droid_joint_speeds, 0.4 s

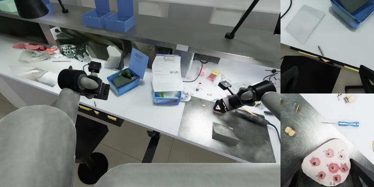R joints -7 51 -6 -100 25 57 -28, 525 -368 29, 39 15 -91, 35 -94 0, 71. L joints 5 24 8 -138 35 89 19, 510 263 160, 61 10 -79, -6 -98 -18, 89. Torso joints 614. Base. Camera 65 61 605, 70 0 -72, 0 -100 0

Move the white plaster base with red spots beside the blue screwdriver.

[-0.02, -0.03, -0.02, 0.06, -0.03, -0.04, -0.01, 0.29, 0.00, 0.00, 0.00, 0.00, 0.00, 0.00, 0.00, 0.01, 0.000, 0.000, 0.000, 0.000]
